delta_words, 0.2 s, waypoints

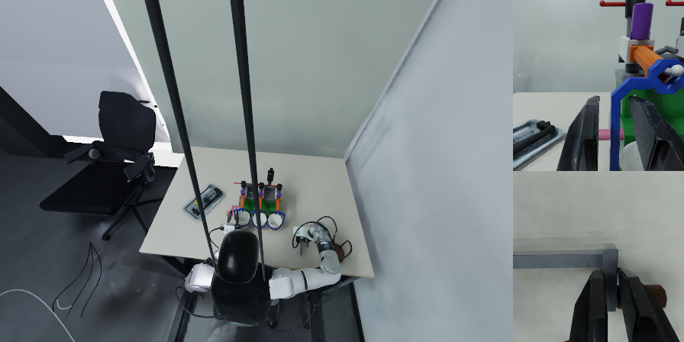R 269 986 353, -18 98 5, 13 -3 99, 10. L -89 875 452, 10 -28 96, 99 1 -10, 23. Camera 1026, 2 77 63, 100 -2 0

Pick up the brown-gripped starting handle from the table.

R right 5 down 20 tipright 1 close 10 L left 1 tipaway 0 open 1
